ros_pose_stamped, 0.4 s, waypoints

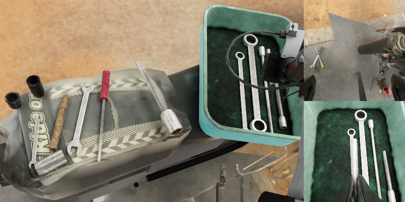R 363 -493 192, 60 -27 -76, -37 -93 3, 9. L 280 358 168, 46 1 -89, -1 -100 -1, 98. Camera 60 -7 752, 42 -24 -88, -26 -96 13
right_pose: {position: {x: 0.3628, y: -0.4931, z: 0.1922}, orientation: {x: 0.921, y: -0.172, z: 0.339, w: 0.081}}
right_gripper: {position: 0.0088}
left_pose: {position: {x: 0.2804, y: 0.3579, z: 0.1683}, orientation: {x: -0.972, y: 0.007, z: -0.236, w: 0.006}}
left_gripper: {position: 0.0982}

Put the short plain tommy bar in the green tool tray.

right_pose: {position: {x: 0.3854, y: -0.5482, z: 0.1610}, orientation: {x: 0.924, y: -0.165, z: 0.340, w: 0.061}}
right_gripper: {position: 0.0000}
left_pose: {position: {x: 0.2805, y: 0.3578, z: 0.1684}, orientation: {x: -0.972, y: 0.007, z: -0.236, w: 0.006}}
